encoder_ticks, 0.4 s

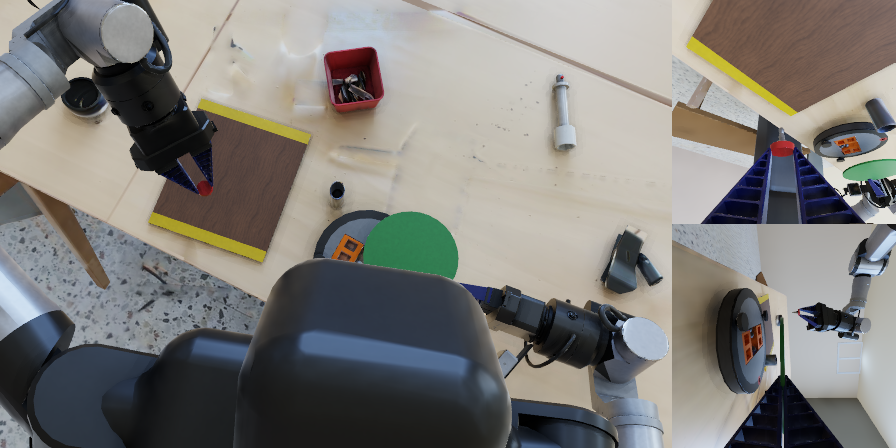R joints 16 -41 2 -95 -131 78 71, 210 -152 103, 17 98 -7, 6 6 100, 4. L joints -74 74 -70 -84 120 91 25, 309 239 141, -37 -29 -88, 62 -79 0, 23. Camera 92 -1 983, 21 3 -98, 14 -99 0
2231,1580,2066,964,552,2935,2851,4,1203,2886,1257,1097,3417,3086,2337,23

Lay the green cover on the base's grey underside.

2143,1551,2096,998,570,2946,2897,0,1203,2886,1257,1098,3417,3086,2337,0
